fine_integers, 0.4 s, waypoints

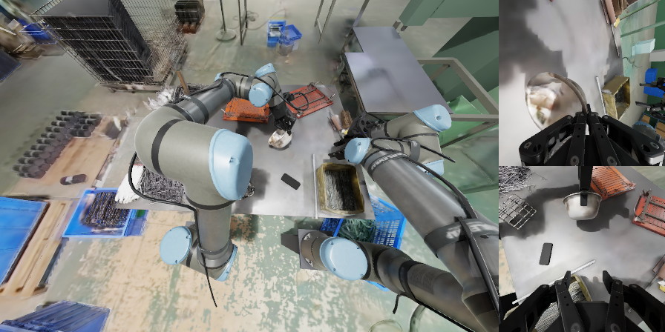R 429 -343 167, 22 39 -89, 87 -50 -1, 66. L 539 -147 144, -33 -48 -81, -35 -73 58, 3. Camera 66 6 753, 41 6 -91, 6 -100 -4
42949,-34331,16725,-24649,-14199,-5784,6611,53895,-14739,14370,24698,-5990,-2873,329

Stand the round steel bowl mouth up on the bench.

42946,-34317,16722,-24638,-14200,-5791,6565,54150,-14369,12281,27882,-6559,-2119,0
